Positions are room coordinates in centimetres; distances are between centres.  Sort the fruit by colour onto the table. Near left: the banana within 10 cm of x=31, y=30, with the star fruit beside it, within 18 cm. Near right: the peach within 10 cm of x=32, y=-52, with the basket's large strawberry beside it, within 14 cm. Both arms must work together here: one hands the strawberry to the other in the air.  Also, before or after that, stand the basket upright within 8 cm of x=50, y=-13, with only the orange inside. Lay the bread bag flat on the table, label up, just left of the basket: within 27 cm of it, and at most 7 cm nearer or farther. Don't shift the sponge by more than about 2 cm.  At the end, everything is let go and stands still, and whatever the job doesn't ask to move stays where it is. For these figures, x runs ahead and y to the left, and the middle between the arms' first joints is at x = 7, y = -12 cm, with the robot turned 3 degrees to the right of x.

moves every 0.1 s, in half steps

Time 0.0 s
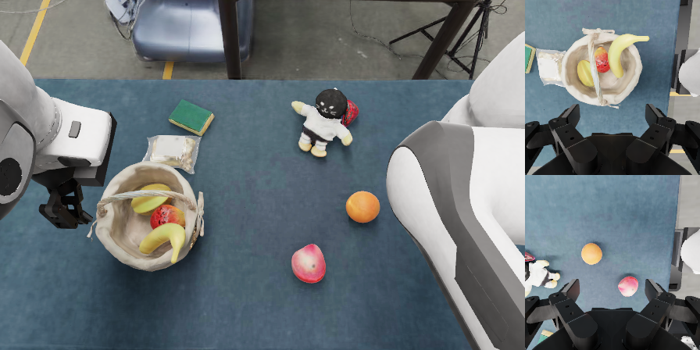C566 R558640300499600501497501400085e555556181 L431639302498600499498499400085e431556183

R490512496499476501500 L508514511500492500470
R480526494497452503500 L515530521501484499470
R462550487494424503500 L528550534500478497471
R448572481493406504500 L538570544499474496485
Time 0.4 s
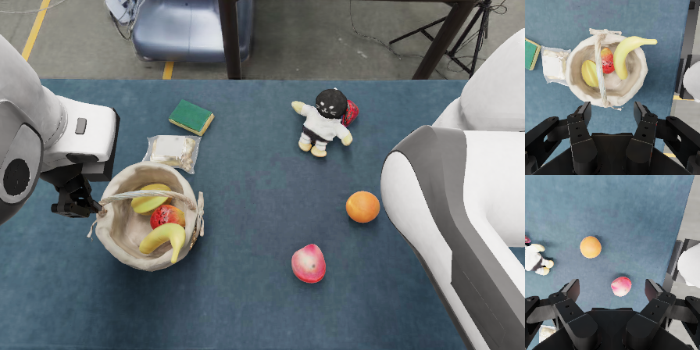C566 R555642299498600500521500402085e557556182 L433641305499600502504502400056e431555186

R435596477490392504500 L539576543497478497500
R431610475490382504500 L536574543496482496500
R431616475489378503500 L525554528494488497500
R431618475489376503500 L517534517497492497500
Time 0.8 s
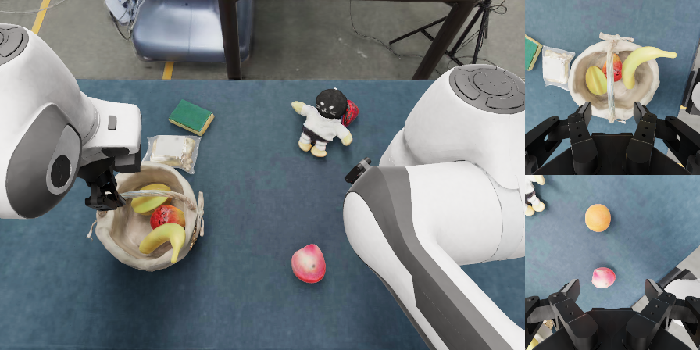C566 R544655295497600495572499431085e564554186 L437650310499600501511501401055e432551194

R432618477490376501500 L511516509497494497500
R432616477489376500500 L508504506
R434614476489380500500 L508500506
R435614477489384500500 L508500503
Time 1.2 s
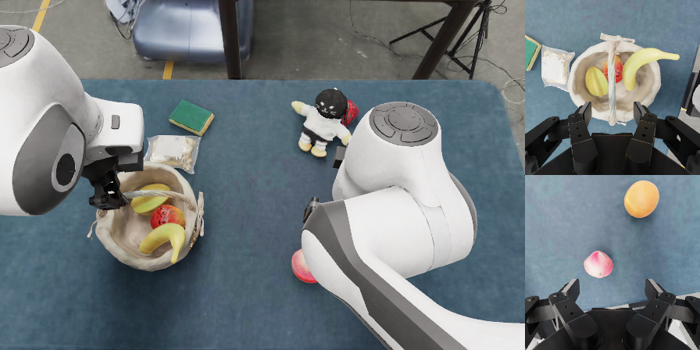C566 R534668292499600491598499480085e567551196 L437651310499600500512500401055e432551196

R441606480492398500500 L507502504
R449598483492410500500 L504504501
R462582484493430499500 L501504501
R472570488494446497500 L500504503
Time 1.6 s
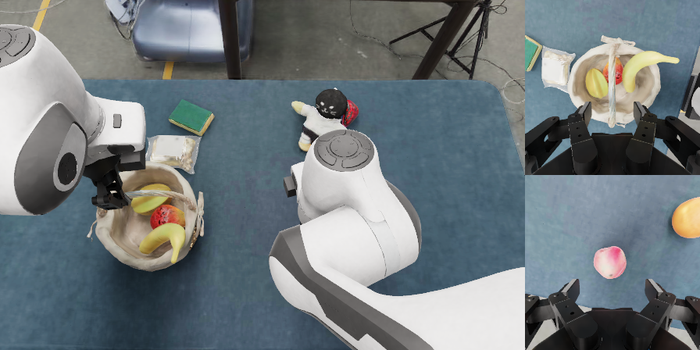C566 R523681289503599488595501531085e563548211 L438651310500600500513500401055e432551196

R486548494494466497500
R497532497497480497500
R504518501497490497500
R504512504499494499500
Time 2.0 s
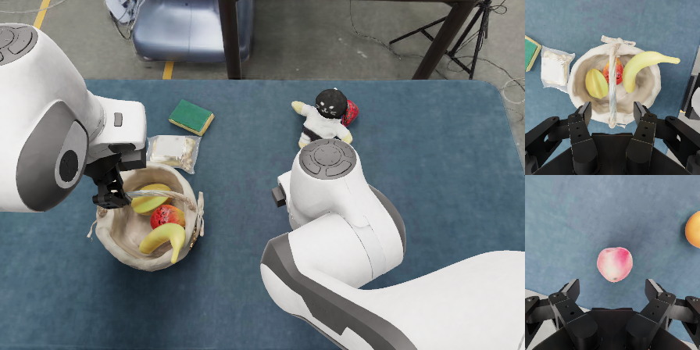C566 R521685288505599487592501539085e561547215 L438651311500600500513500401055e432551197

R504510504
R504510504
R504510504
R503510503
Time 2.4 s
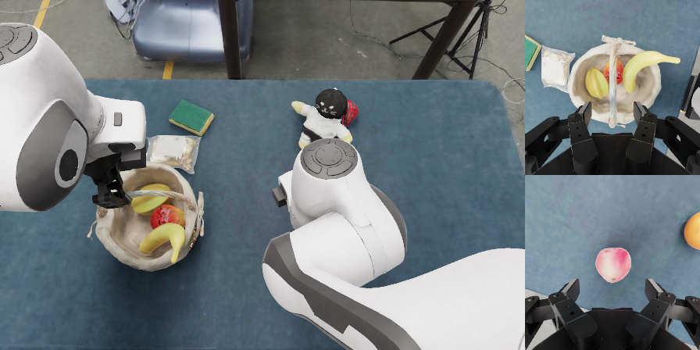C566 R522686288505599487591501541085e561547216 L438651311500600500514500401055e432550197

R500508503
R499504501
hold
hold
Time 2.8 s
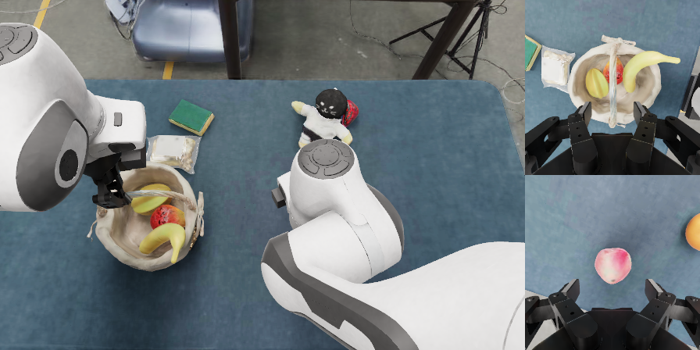C566 R522687288506599486591501541085e560547217 L438651311500600500514500401055e432550197

hold
hold
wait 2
R503522494500490500500 L500516497
R503544492500480500500 L500534497500502500500
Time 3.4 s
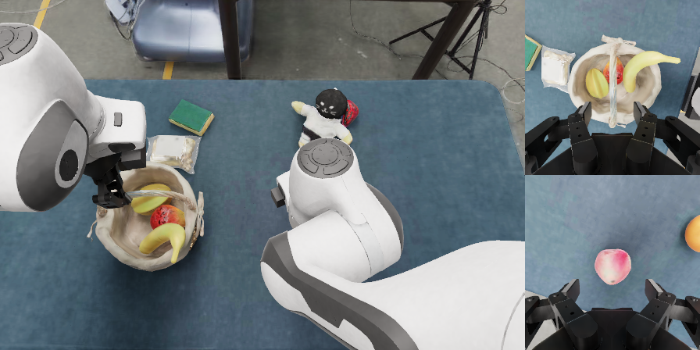C566 R522687289506599487590501543085e559547219 L438652311500600500514500401055e432550197

R506568489500478500500 L500556497
R507586482499480499500 L501572496500504500500
R509586480499486499500 L501576496
R510578482499492499500 L501574496
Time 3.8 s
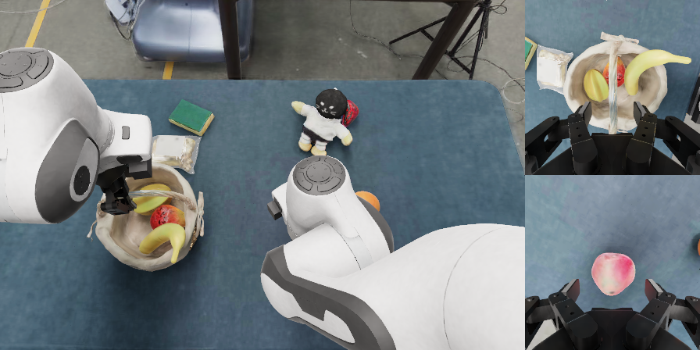C566 R522697287507599488586500552085e554548227 L438660311500600501513501401055e432550200

R509568486 L501552499
R507560487 L501532499
R507556487 L503514500
R506556486 L503506500
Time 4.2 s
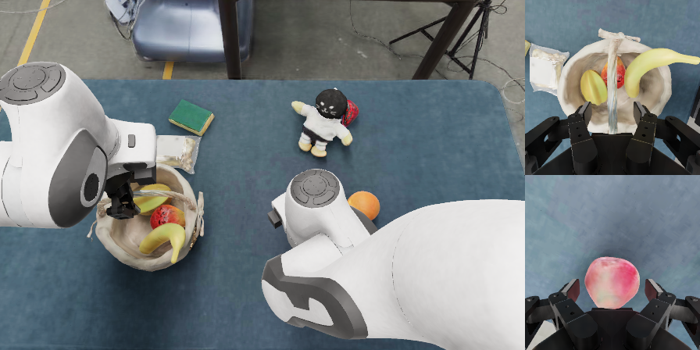C566 R523706287508599488585499553085e548549235 L438665310500600500513500401055e432549204

R503540486 L501504499
R501526487 L501504499
R497512489 L501504499
R496502493 L501504499
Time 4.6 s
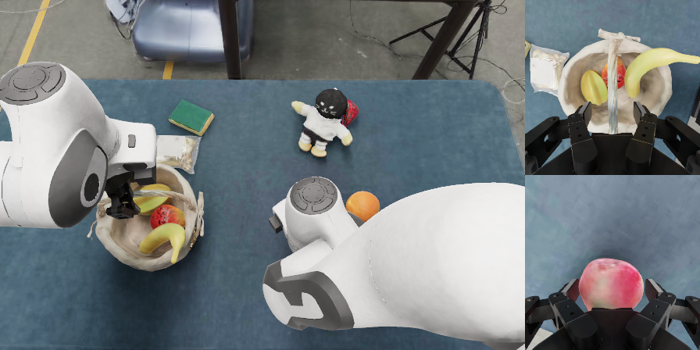C566 R524710286509599488584499554085e545551240 L438665311500600500512500401055e432549204

R494498494 L501504499
R494498494 L501504499
R496498493
R499498493
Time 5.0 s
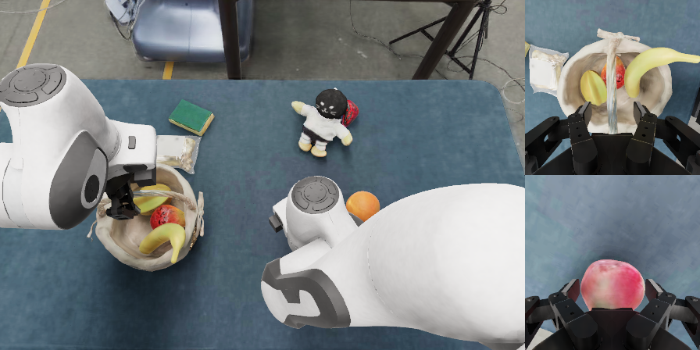C566 R524710286508599488585500553085e544551240 L438665310500600500512500401055e432549204

R499500493
R501498493
R500498494
R500498497
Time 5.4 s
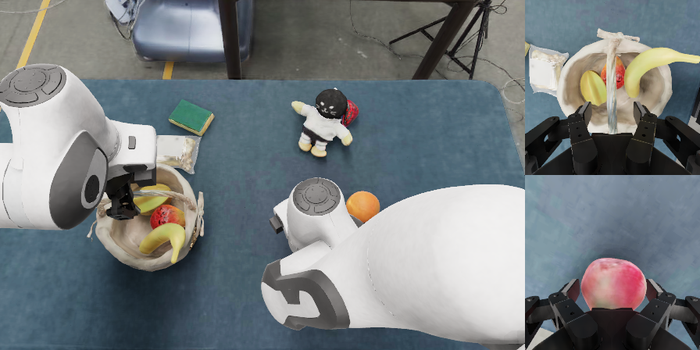C566 R524710285508599487585500553085e544551240 L438665310500600500512500401055e432549204

hold
R499496499
R499496499
R499496499
R499496499
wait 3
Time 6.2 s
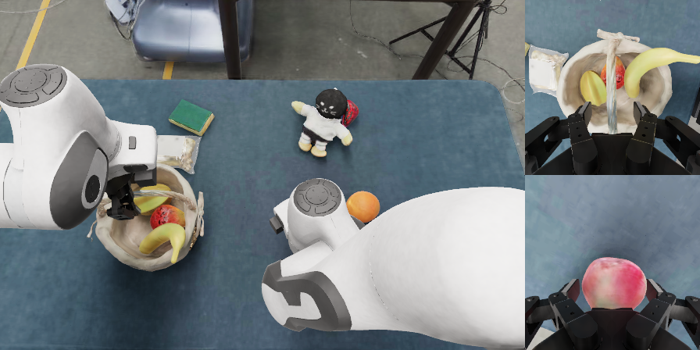C566 R524710285507599488585500553085e545551239 L438665310500600500512500401055e432549204

hold
hold
hold
hold
R501500501499500499460 L500500500500500500460
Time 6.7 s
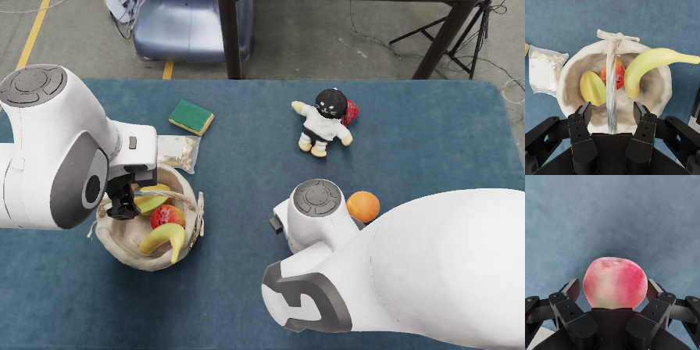C566 R523710285507599488585500553084e545551239 L438665310500600500512500401055e432549204

R501500501499500499460 L500500500500500500460
R501500501499500499460 L500500500500500500460
R501500501499500499460 L500500500500500500460
R501502501499500499460 L500500500500500500474
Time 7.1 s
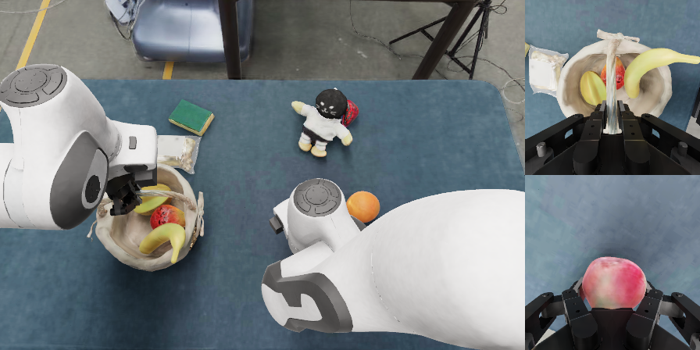C566 R523710285507599488585500553064e545551239 L439665310500600500512500401013e432549204

R501502501499500499460 L500500500500500500486
R501502501500500500460 L499500499499500501489
L499500499499500501489
L499500499499500501489
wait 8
R500474503500512500490
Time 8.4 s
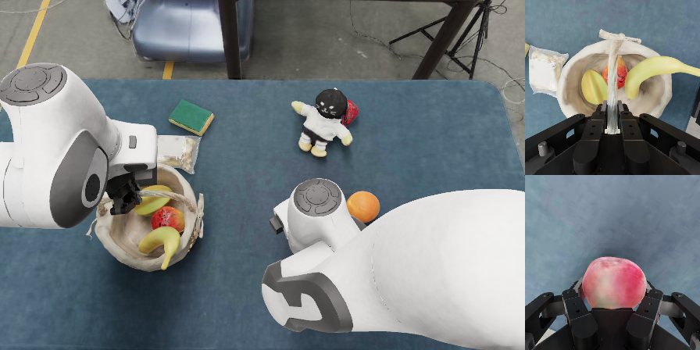C566 R524710285507599488585500552064e546550238 L439665310500600500512500401011e432549204

R500446503500524500490
R508400511500542500490
R514358526503556500490
R546358561504564501490 L500474500501498501490
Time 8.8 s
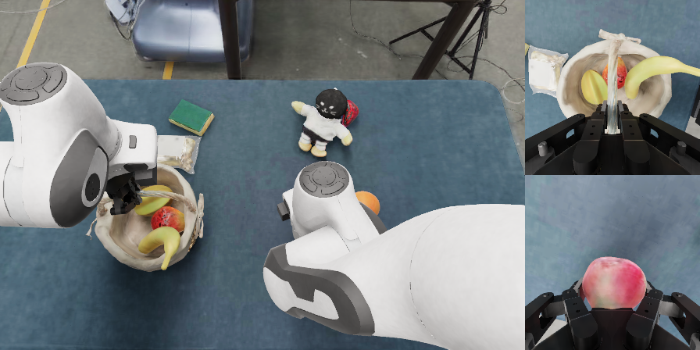C566 R525700287506598483594500534064e552548231 L439665310500600499512499401011e432549204

R581374591507566501490 L500448500501494501490
R631416581507566501490 L525418509501474501490
R665456562504566499490 L549394516504456501490
R684482515501564496490 L585406523507438501490
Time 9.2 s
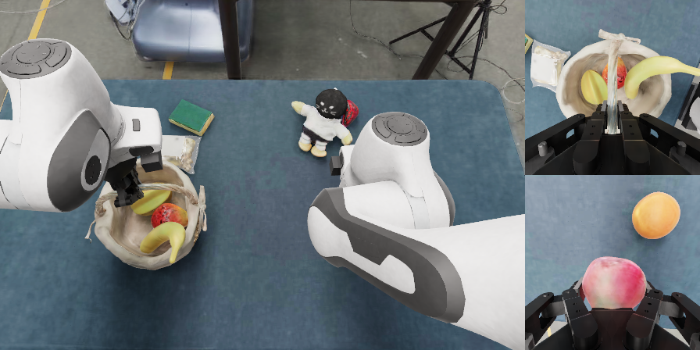C566 R543687299498599486600503501064e561547219 L442657311499600497525497403011e433549203

R684492479500560494490 L613428526508428500490
R674488449499558496490 L630458526509424497490
R666484429500556497490 L634478528506422497490
R653488422503552497490 L633490532503420494490
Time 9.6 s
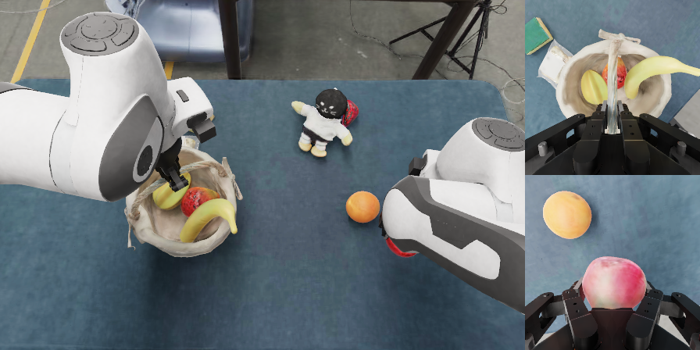C566 R573687294495599484596500471064e564548215 L462651314497600500559502420011e437549204

R643494420504548499490 L631494539501418493490
R609524434504534499490 L627498546501422493490
R578552448504522499490 L623500550501426493490
R537578472503510497490 L603512547501442493490
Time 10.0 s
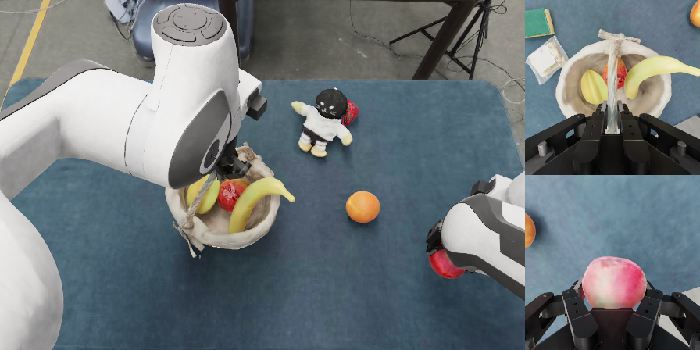C566 R591689284491599488588502453064e566548211 L481652317497600499585502448011e440548213

R514598486 L585524543501458493490
R504596493 L549540536503474494490
R500590497496498496490 L521550530504484496490
R501574501 L500546525506492497490
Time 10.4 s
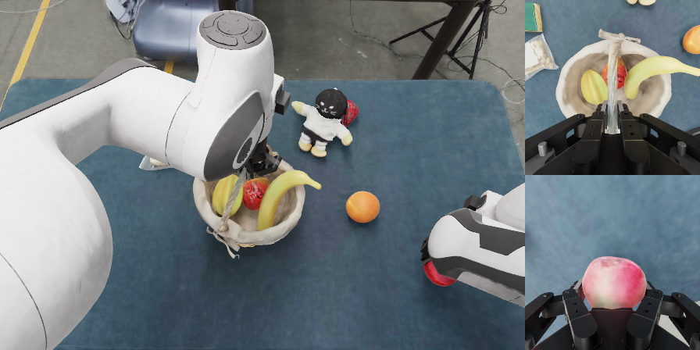C566 R592701283492599488588501452064e567548223 L491658320500600497591499459011e442548223

R503560503 L490538521506494500490
R504546504 L487528518506496500490
R507538507 L487522515507496501490
R507524510 L489510514508498500490
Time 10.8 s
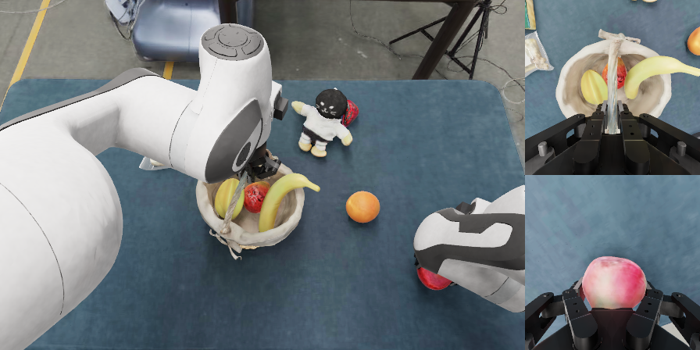C566 R591708282492599487588501452064e566550235 L491664320501600496592498460011e442548227

R508514511 L489502514510498501490
R500500500500500500490 L500500500500500500490
R500500500
hold
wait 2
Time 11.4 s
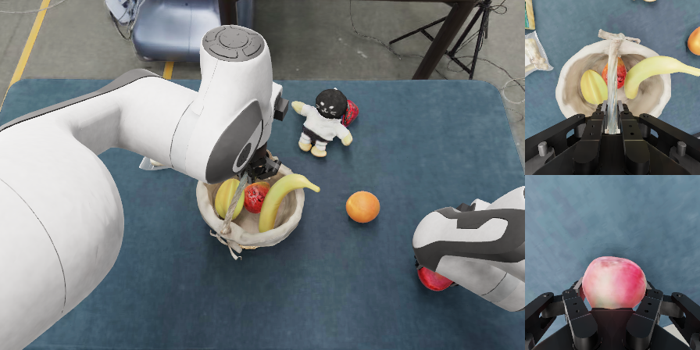C566 R592709281492599487588501452064e566550237 L491664320500600496592498460011e442548228

hold
hold
R496500501
R494500503
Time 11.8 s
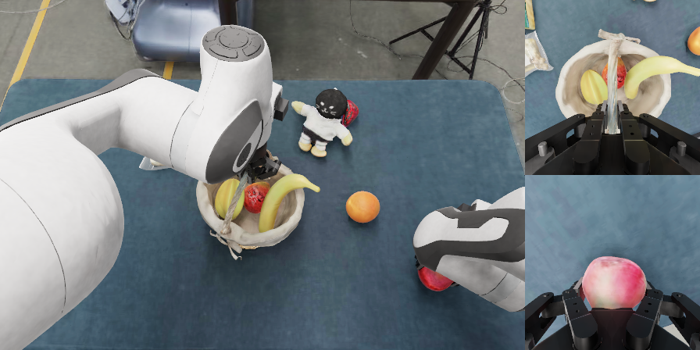C566 R592709281492599487588501452064e566550237 L491664320500600496592498460011e442548228

hold
hold
hold
hold
hold
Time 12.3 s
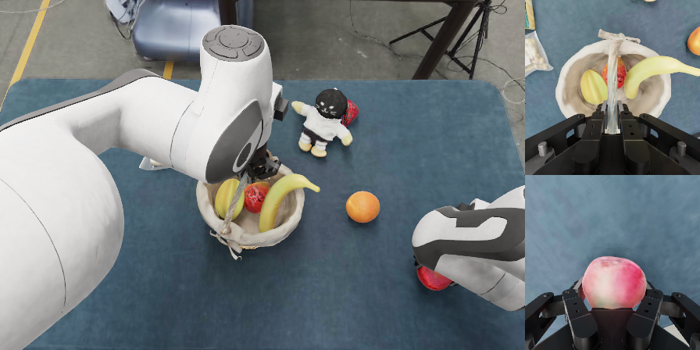C566 R591709282492599487588501452064e566550237 L491664320500600496592498460011e442548228

R501500499500500500521 L500500500500500500540
R501500499500500500521 L500500500500500500540
R501500499500500500521 L500500500500500500540
R501500499500500500515 L501500501500500500537
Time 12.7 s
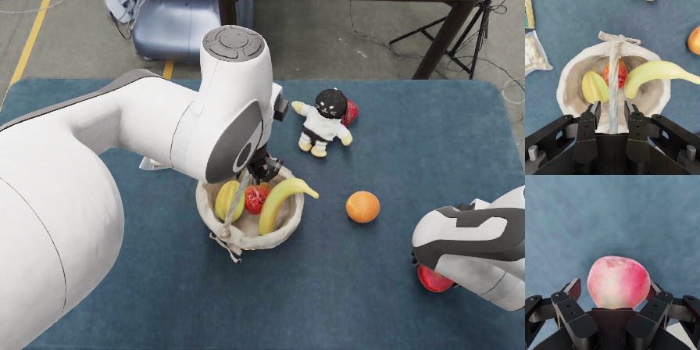C566 R592709282492599487588501452083e566550237 L491665320500600495592498460038e442548228

L500498503500500500526
L500498503500500500514
hold
hold
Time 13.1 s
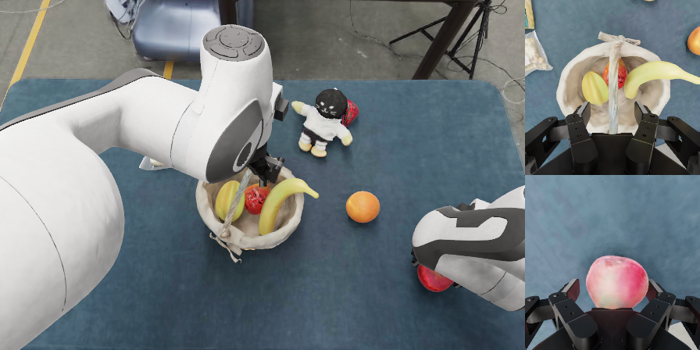C566 R592709282492599487588501452085e566550237 L491664320500600495592498460058e442548228

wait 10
R500476506 L499472504510508499500
R501452510 L497444511517518497500
R504418516 L521432519528548495500
R505388525 L544428522540572492500
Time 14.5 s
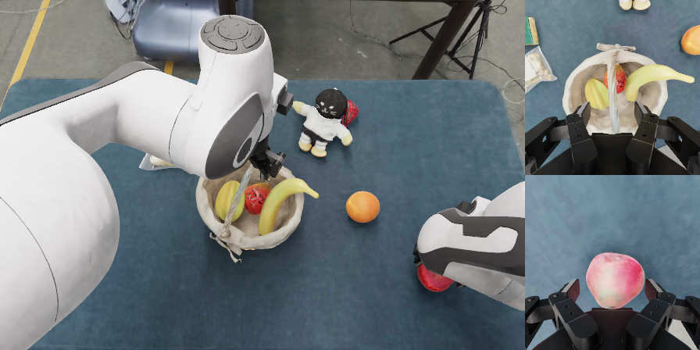C566 R592704282492599485589500454085e567549230 L493659324502600502585499448058e442548226

R507368535503510506500 L569448516545590489500
R504360541503516509500 L583470510545600489500
R497358551497530517500 L586492505543600489500
R493362558491540525500 L583502505538596488500
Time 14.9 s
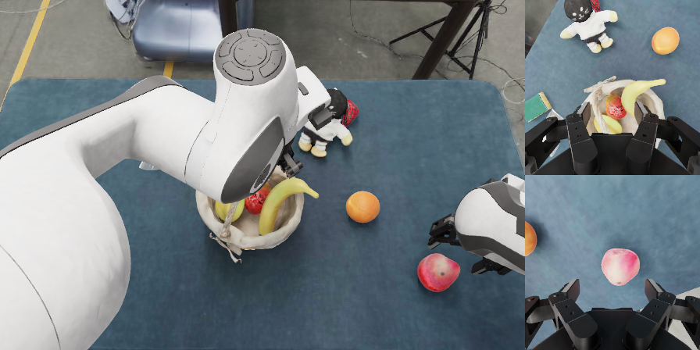C566 R592688286485598487585506448085e568548212 L505654327511598519554510417058e442548222

R480370576486554537500 L572516508531576489500
R474376590481562544500 L561526510523556489500
R471386599478564547500 L534552497514530492500
R472396600477562545500 L513574485509514492500
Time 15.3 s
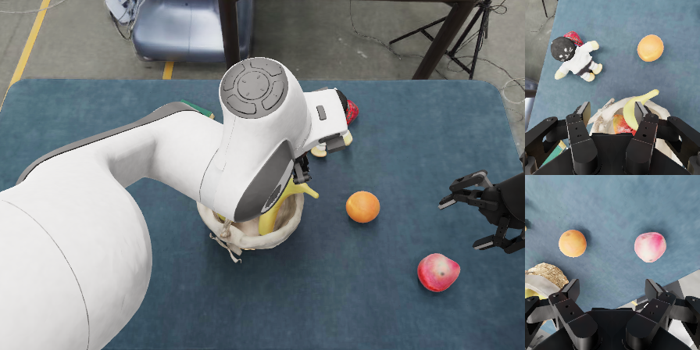C566 R587668297459591491563522426085e569549209 L516656328523594526524520405058e442548226

R478416592474554539500 L495588475504504493500
R481428583476546535500 L485594470504502493500
R485444571479536527500 L483590474504500493500
R487454561481526518500 L485586482504500493500
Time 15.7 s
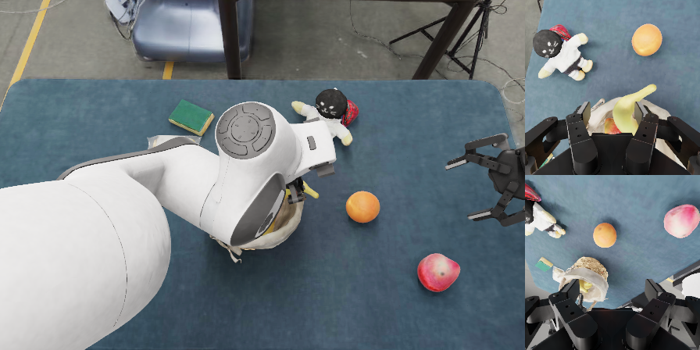C566 R583654309439579499535527410085e569548217 L515672324525593526523521405058e444549234

R491470542484516510500 L487576490506498494500
R493482527487508507500 L490568496504500496500
R496490516490504504500 L493544499
R497496511491504503500 L493522501
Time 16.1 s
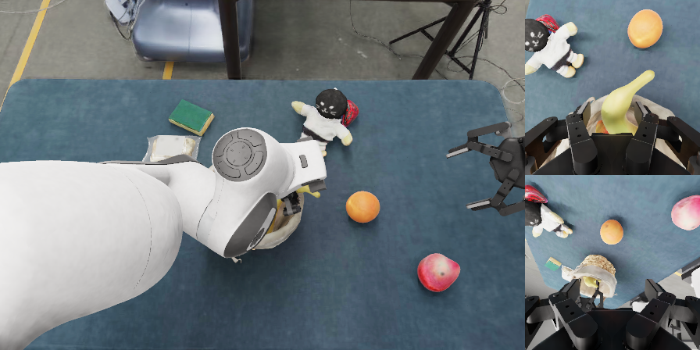C566 R582652312436577500531525408085e569548220 L514682323527593526523520405058e445551242

R499496510490504501500 L494504503506496497500
R497496511490502501500 L493496501
R499496510493502501500 L491496503
R501500510 L490498499
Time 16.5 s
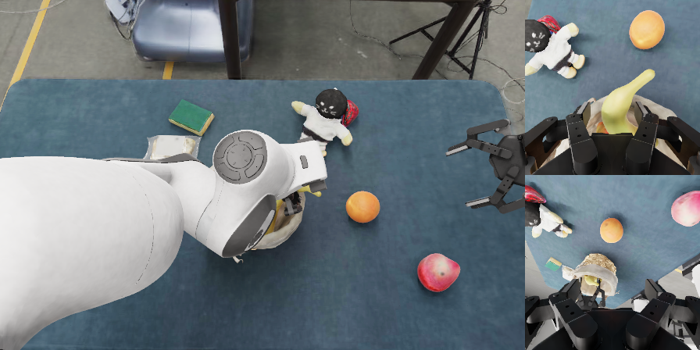C566 R582651313436576499529523407085e569548221 L515682323527592527523521405058e445552243

R503502506 L490498499
L492498497
L492500497
L492500497
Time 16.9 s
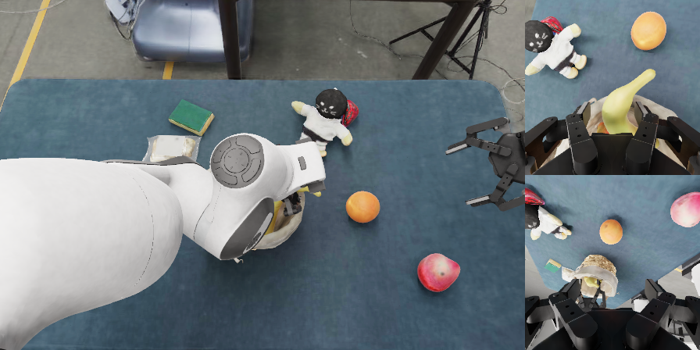C566 R582652314436577498529521407085e569548223 L514682323528592529524522406058e445552243

R497496497 L492500497
R497496497 L492500497
R497496497 L494500497
R497496497
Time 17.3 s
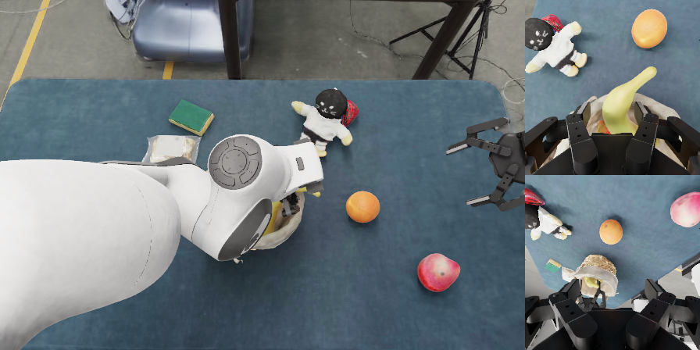C566 R583652314436577498529521407085e569548223 L513682323527592529525523406058e445552242

R497496497
R497496497
R497496497
R497496497 L501498499499502501460
R497496497 L501498499499502501460
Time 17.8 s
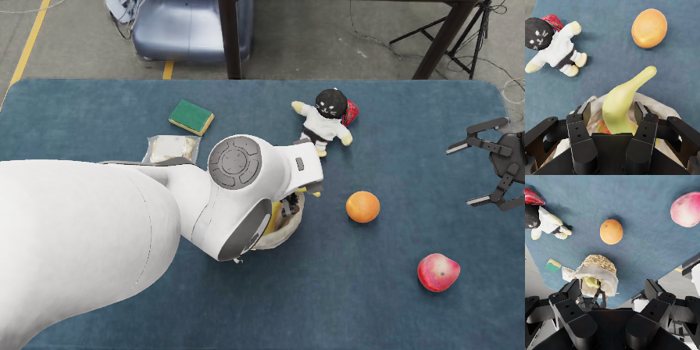C566 R582651314436576498529522407085e569548223 L513682323527592529525522406050e445552242

R497498497 L501498499499502501460
L503496500500502500460
R497502497 L504496501501502499469
R497504497 L506496503501500499470
